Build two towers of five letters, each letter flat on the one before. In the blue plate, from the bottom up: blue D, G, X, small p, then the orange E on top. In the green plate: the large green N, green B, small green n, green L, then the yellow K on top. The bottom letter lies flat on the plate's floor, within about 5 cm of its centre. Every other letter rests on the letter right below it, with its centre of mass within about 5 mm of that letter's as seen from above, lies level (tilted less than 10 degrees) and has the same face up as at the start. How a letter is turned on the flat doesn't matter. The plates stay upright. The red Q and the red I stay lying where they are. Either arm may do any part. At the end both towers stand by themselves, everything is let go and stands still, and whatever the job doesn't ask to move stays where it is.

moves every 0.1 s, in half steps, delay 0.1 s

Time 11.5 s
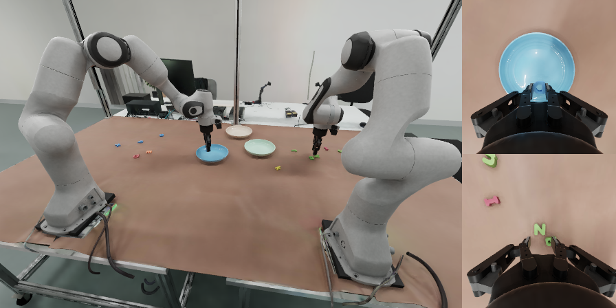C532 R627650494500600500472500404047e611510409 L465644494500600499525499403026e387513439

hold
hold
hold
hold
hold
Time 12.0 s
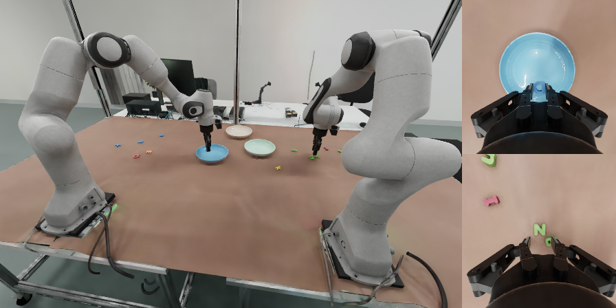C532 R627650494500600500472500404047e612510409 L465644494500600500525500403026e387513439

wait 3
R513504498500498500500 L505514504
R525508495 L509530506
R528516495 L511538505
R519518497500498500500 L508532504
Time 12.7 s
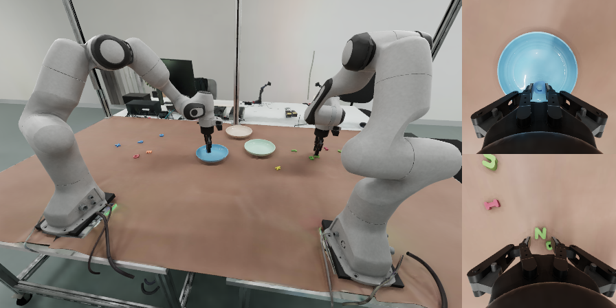C532 R631652494500600500472500404047e613511409 L466649495500600499525500403026e388515441

R504518499 L502520503
R503514501 L501516502
R503510501 L501514502
R503508501 L503512501
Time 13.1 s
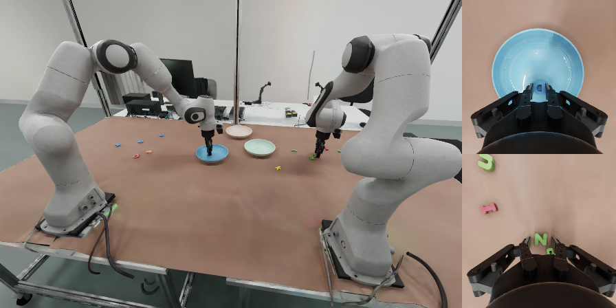C532 R632655494500600500473500404047e614513411 L467653495500600500525500403026e390518442

R500506500499500498460 L501504502500500500515
R500504500499500498460 L501504502500500500515
R500500500500500500460 L500502500500500500515
R502498499500500500466 L500502500500500500509
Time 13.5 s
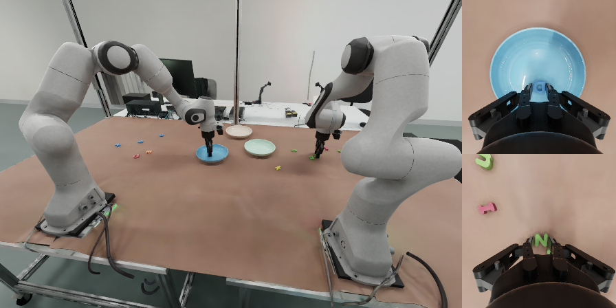C532 R632656494500600500473500404027e614513411 L467653495500600500525500403040e391519442

R502498499500500500473
R499500498500500500473
R497488499500500500473 L498484501
R499478498 L498470501
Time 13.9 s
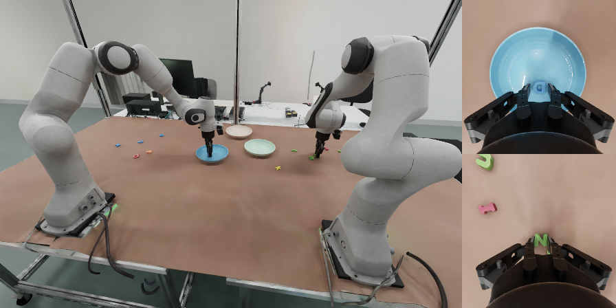C532 R632655494500600500473500404027e614513411 L467653495500600500525500403040e390518442

R488464501 L482458512
R477460499 L467458520
R461470503 L449472532
R452482504 L446480534
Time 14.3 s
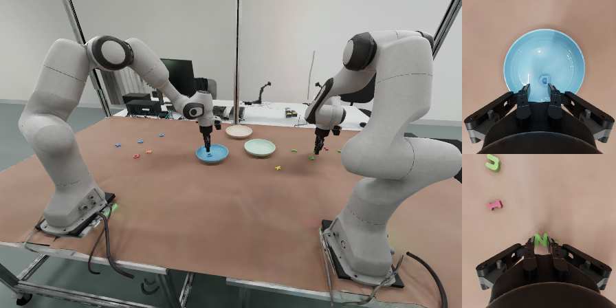C532 R627648495499600501474500404027e612510409 L461645500499600500525501403040e386514441

R450492508 L444490535499502498509
R450492508 L444494535499502498509
R452490508 L444496538499500498507
R451490507 L444498538
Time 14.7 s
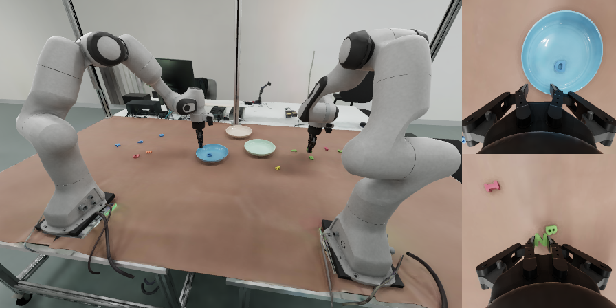C532 R617647497499600501474500404027e608509408 L449644508499600500525500403049e381512443

R450492508 L445498540
R450492508 L444500538
R451492509 L444500538501502497500
R451494509 L444500538
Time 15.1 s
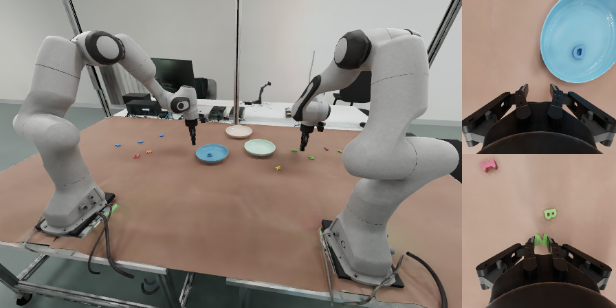C532 R606646499499600501474500404027e604509408 L437644517499600500524500403049e376511445

R451496509 L444500538
R451496509 L445500540
R451496509 L445502540500502500500
R451496509 L446502542
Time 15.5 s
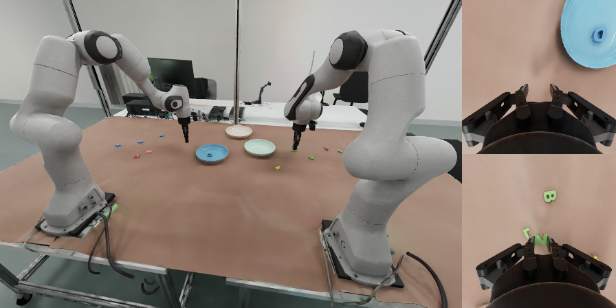C532 R595645501499600501474500404027e600510409 L425644526499600501524501403049e372511448

R451496509 L446504542
R452496511 L446502542
R452496511 L445502540
R451496509 L447502539
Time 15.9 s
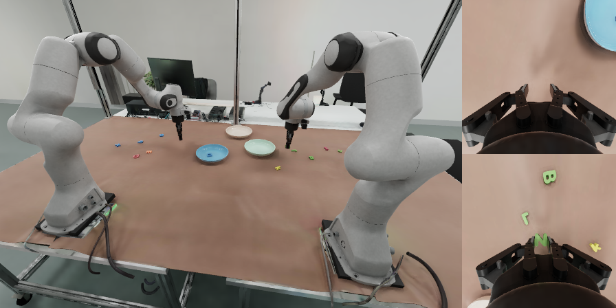C532 R584644503499600500474500404027e596511410 L413645534499600501523501403049e368513451

R449498510 L446502542
R449498510 L447502543499502498500
R451498509 L446502542
R451500509 L446502542
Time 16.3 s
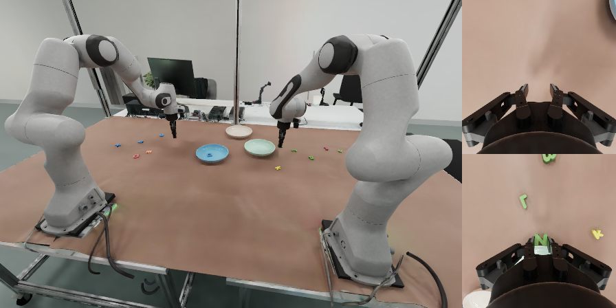C532 R573644505499600500474500404027e592513411 L401645543499600501523501403049e364515454

R452498511 L446504542
R450500512 L446504542
R452500511 L448508540
R451500509 L448510540
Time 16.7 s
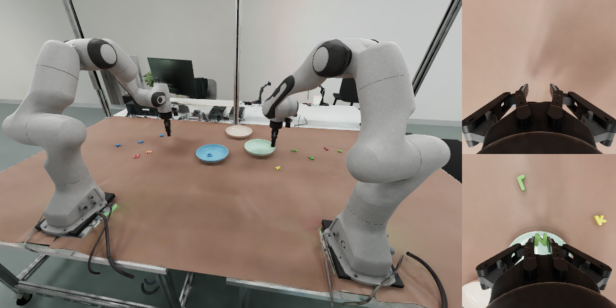C532 R563644507499600500474500404027e588516412 L389646552499600501523501403049e359518458

R451500509 L449512542499502498500
R455502509 L451510538
R471502507 L469506526
R480500506 L479504519
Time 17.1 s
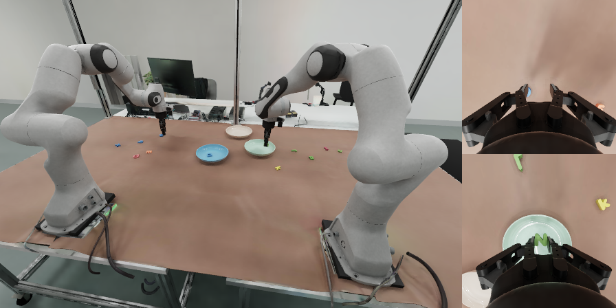C532 R553644509499600500474500404027e585519414 L379648559499600500522501403049e356522462

R482498505 L482504517
R476500504 L475504520
R481502503 L477504516
R488500503 L486504512
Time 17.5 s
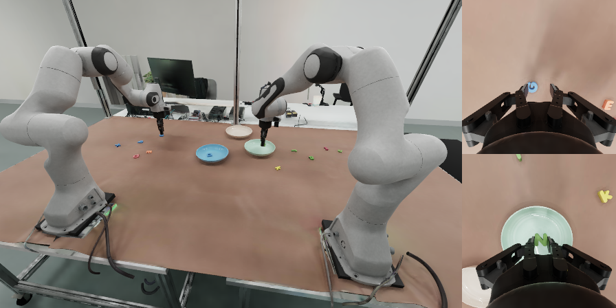C532 R549645510499600500474500404027e583521414 L374649563499600500522501402049e355524463

R492498503 L492502510
R491498501 L490502510
R489500502 L488502508
R489500502 L490502507
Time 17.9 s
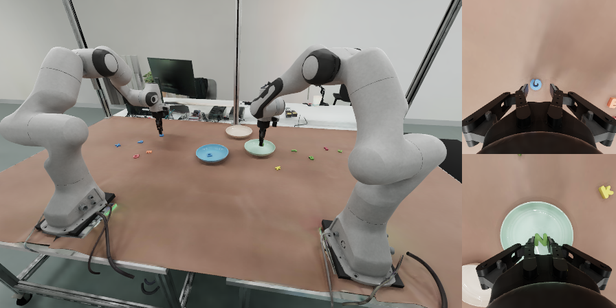C532 R547645511499600500473500404027e582522415 L372649565499600500522501402049e354526464

R491500501 L493502507
L496500505
hold
hold
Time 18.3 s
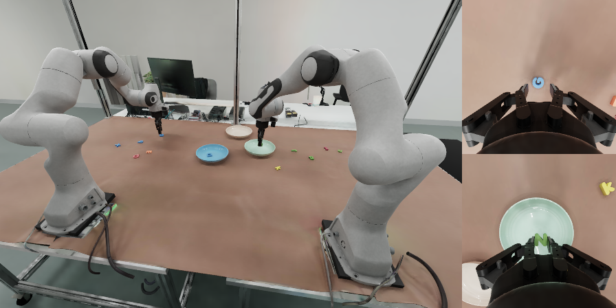C532 R546645511499600500474500404027e582522415 L371649566499600500522501402049e353526465

hold
hold
hold
hold
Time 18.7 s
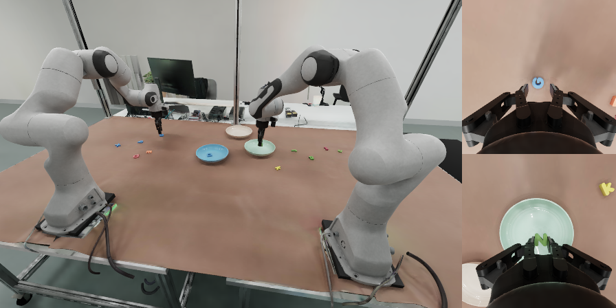C532 R546645511500600500473500404027e582523415 L371649566500600500522500402049e353527465

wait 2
R506514501 L502506503
R511528502 L503512505
R510536500 L506516505500498500500
R504532502 L505516504
R498522501 L502514503500496500500
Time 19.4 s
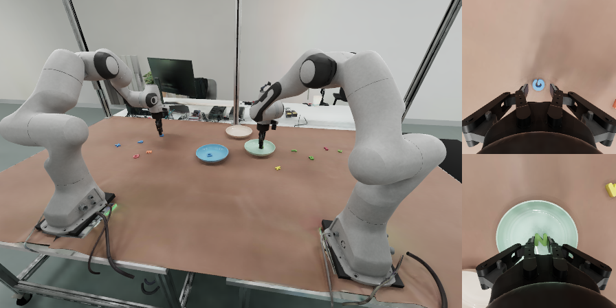C532 R548650511500600500473500404027e581525417 L372652566500600500523500403049e353529466

R499518503 L501516502
R499514503 L499516503
R499510503 L499512503
R499506503500498500515 L499506503501500502460
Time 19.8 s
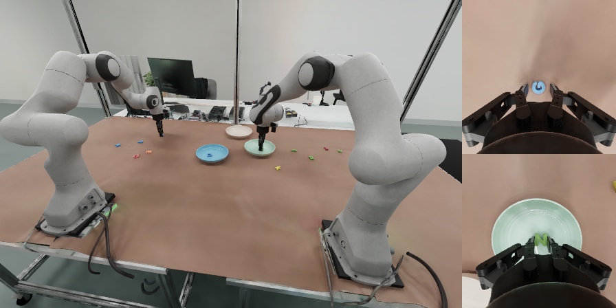C532 R548653511500600500473500404027e581527418 L372655566500600499524499403049e353530467

R500504500500498500515 L498504501501500502460
R500502500500500500515 L498502501501500502460
R500500500500500500508 L498502501501500502462
L499500503501500502470
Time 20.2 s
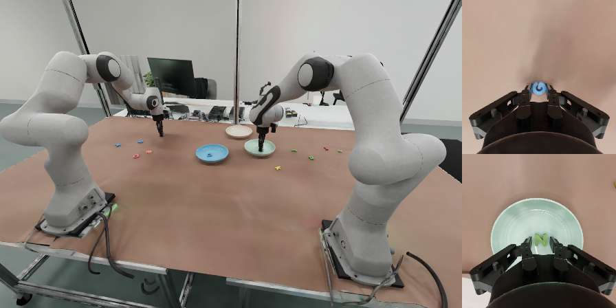C532 R548654511500600500474500404042e581527418 L372656566500600499524499403028e354531467

L498500501501500502472
R500492500 L500486500500498500472
R500482500 L502472499500498500472
R508470497 L515460487
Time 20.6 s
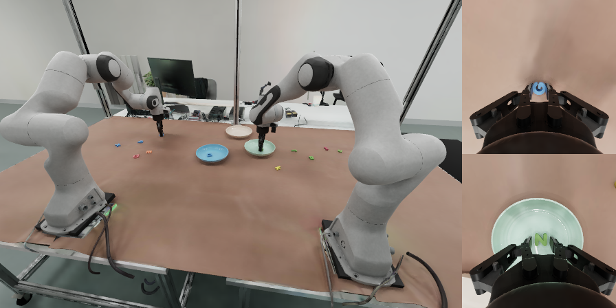C532 R548652511500600500474500404042e581526417 L372654567500600500525500403028e354529466

R514466493 L530460473
R528472488500496500500 L547476459
R536478485 L551486454
R543484485501496502508 L552492452
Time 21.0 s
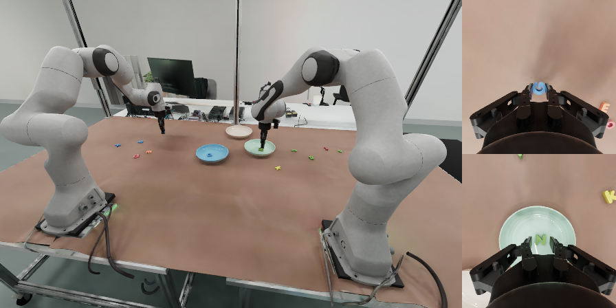C532 R552646509501600500475500403042e584521415 L381648560500600499524499403028e357523462

R541486486501496502508 L552492452
R540490485501496502505 L552490455
R538492484 L552490455
R540494485501498502500 L552492455
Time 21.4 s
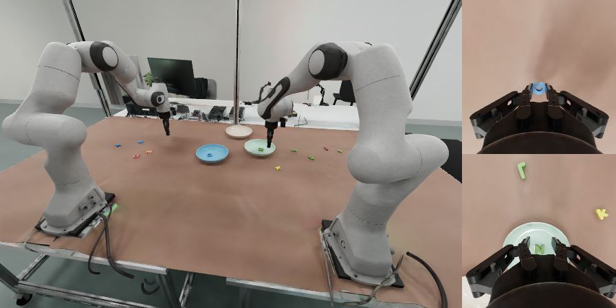C532 R561644507501600500477500403049e588517413 L392646551500600499524499403028e361518458

R542498484498496501500 L551494454
R542500484 L551496454
R540500485501496502500 L551498454
R540498485 L552496455
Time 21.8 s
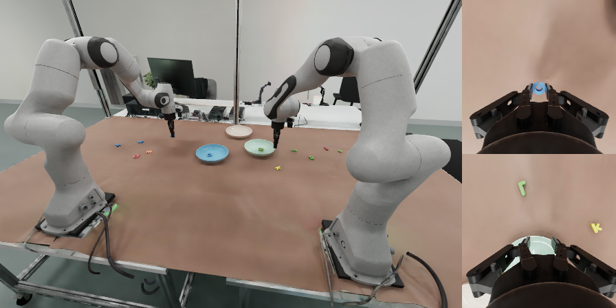C532 R570644504501600499480500402049e591514411 L403645542500600499524499403028e365515454

R540498485501496502500 L550496456
R540502485 L550496456
R540502485501496502500 L549496455
R542504484 L551498454
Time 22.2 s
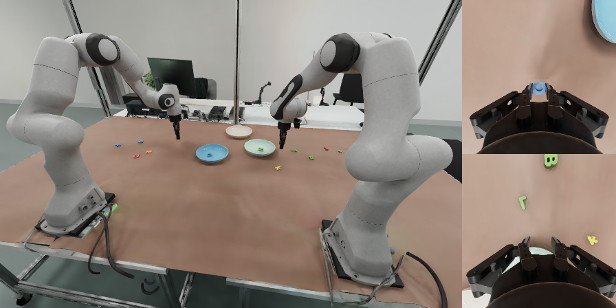C532 R579644501501600500482500402049e595511409 L414645533500600499524499403028e369513450

R542504484501496502500 L552496455
R540504485 L550496456
R539504486501496502500 L550496456
R540504485 L549496455
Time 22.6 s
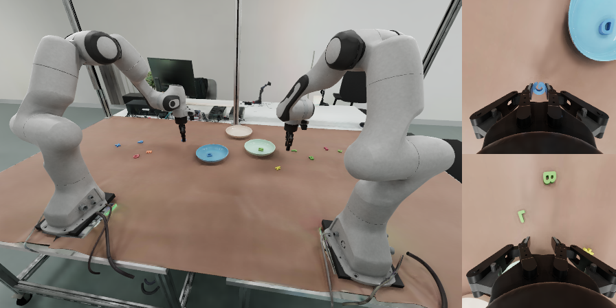C532 R588645498501600500485500401049e598509408 L425644524500600499524499403028e373511447

R541504486501496502500 L552498455
R540506485 L552496455
R539506486500496500500 L550496456
R540506485 L550496456
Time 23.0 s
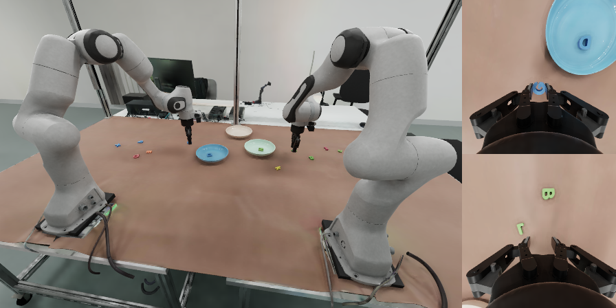C532 R597646495500600500487500401049e602508407 L437644514500600499524499403028e377510444

R541506486501496502500 L550498456
R543506485 L552498455
R540508485501496502500 L550500456
R539506486 L548500457
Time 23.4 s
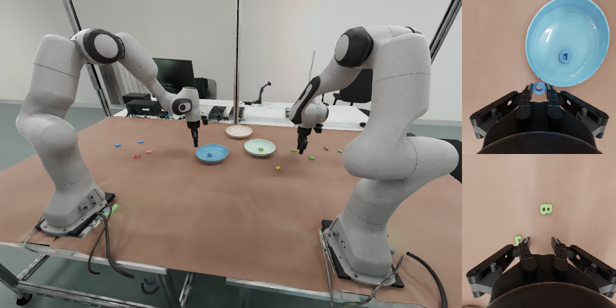C532 R606648493500600500489500401049e605508407 L448644505500600499524499403028e381510441

R535506488 L546500461
R525504490 L530500477
R519504492500498500500 L525502483
R516502492 L519502485
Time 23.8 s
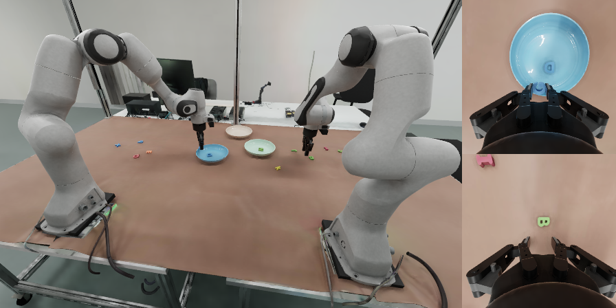C532 R611649491500600499490499400049e607507406 L455644499500600499525499403028e384510438

R522502493 L524502479
R520502494501498502500 L521502481
R514502495 L513502491
R508502494 L510502493
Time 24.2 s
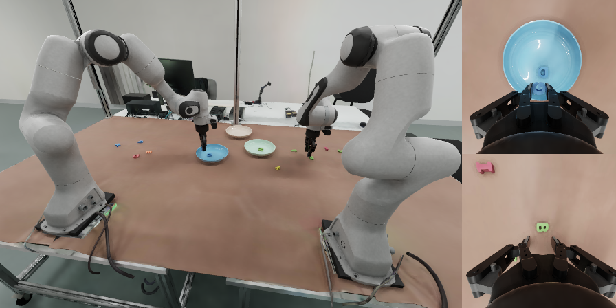C532 R616650490500600499491499400049e608507406 L459644496500600499525499403028e386511438

R508502494 L510502490
R507500496 L512500489
R509500496 L510502490
R508500497 L508502494
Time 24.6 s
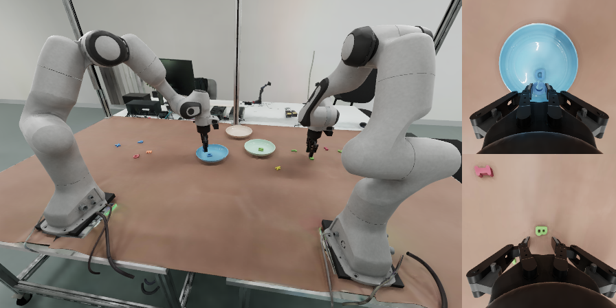C532 R618650489500600499491499400049e609507406 L462645494500600499524499403028e387511437

L503502498
hold
hold
hold
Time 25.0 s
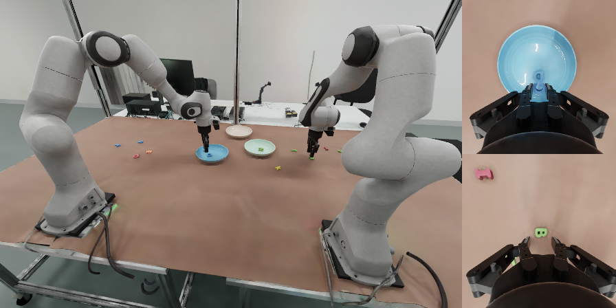C532 R618650489500600499491499400049e610507406 L462645493500600499525499403028e387512437

hold
hold
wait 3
R512506499 L514506503
R522510497 L528512505
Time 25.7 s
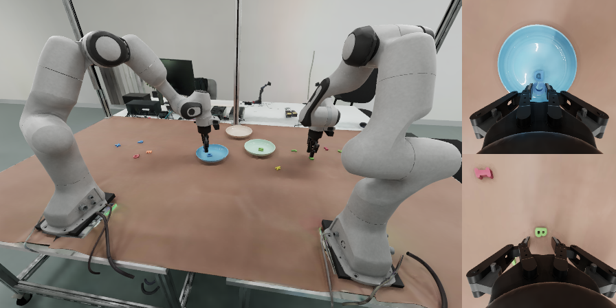C532 R618650489500600500491500400049e610507406 L462645494500600500525500403028e388513438

R525518498 L531520506
R516522499 L522524504
R504520502 L508520504
R502516503 L505516504
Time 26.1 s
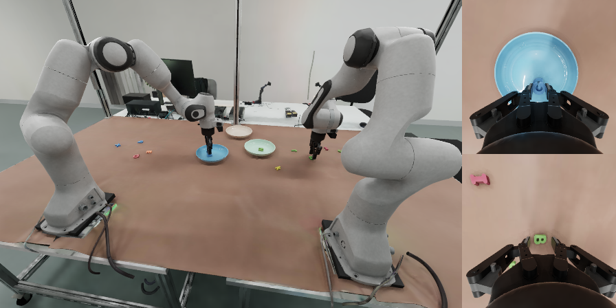C532 R622654488500600500491500400049e612509407 L467649494500600499525499403028e390516439

R502512503 L503512501
R502510503 L503510501
R502506503500500500460 L501506502502500499515
R502504503500500500460 L501504502502500499515
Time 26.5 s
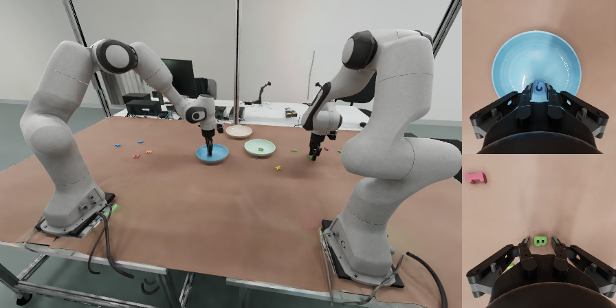C532 R622655488500600500491500400046e612510408 L467651495500600499525499403028e391517440

R501502502500500500460 L500502500502500499515
R500504500500500500464 L500502500500500500509
R500504500500500500472
R500504500500500500471
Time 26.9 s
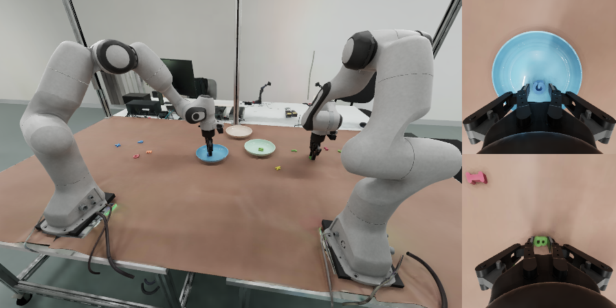C532 R622655488500600500491500400029e612510408 L467651495500600500525500403043e391517440

R500496500500500500471 L500486500
R498488501 L497472499
R497478502500496500490 L478460503
R493470500499492498490 L460460505
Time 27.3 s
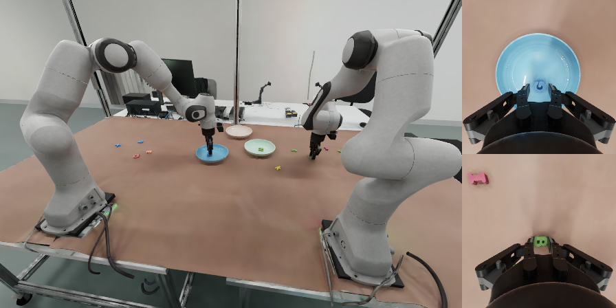C532 R622653488499600500492500400029e612509408 L466647495500600500525500403043e389515439

R484472501499488498490 L439480510
R478476503499486498490 L432492510
R470484506500484500490 L431500508502502499509
R471490507500484500490 L430498511502502499509
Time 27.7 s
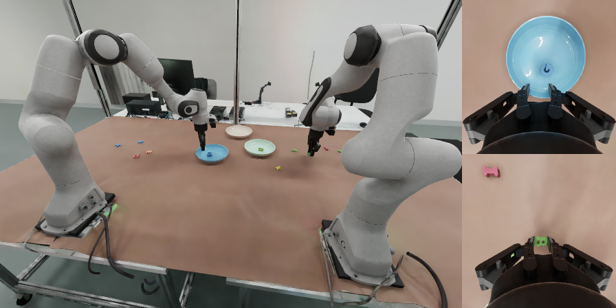C532 R618649489500600500503500400029e610507405 L453644498499600500524500403045e383510438

R468494507499486498490 L431498513500500500507
R468494507499486498490 L431500513
R468494510499484498490 L431500513
R470496509498484501490 L432498510
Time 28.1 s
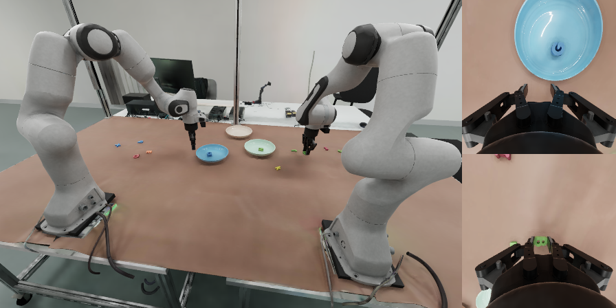C532 R610647491500600501514501401029e609506405 L439644501499600500525500403052e377506438

R471496507497486499490 L430498511
R470496509499486498490 L431498513
R470496509499484498490 L433500512
R468496510500484500490 L433498512
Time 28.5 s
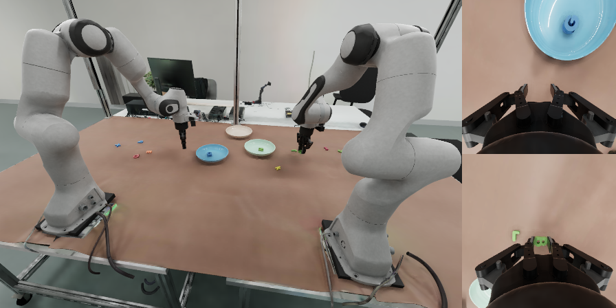C532 R604646492500600500525500403029e607507406 L424644504499600500525500403052e372503437

R471496510500486500490 L432500510
R471498510499486498490 L431498513
R467498508499484498490 L431500513
R468498510499484498490 L433498512
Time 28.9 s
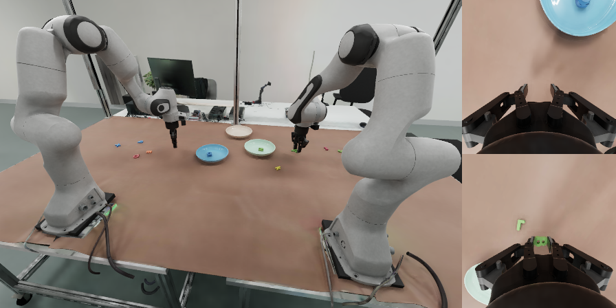C532 R597646494500600500536500407029e606507406 L410644507499600500525500403052e367501437

R470496509500486500490 L433500512
R471498510499486498490 L433498512
R468498510499484498490 L431498513
R468498510499484498490 L431498513
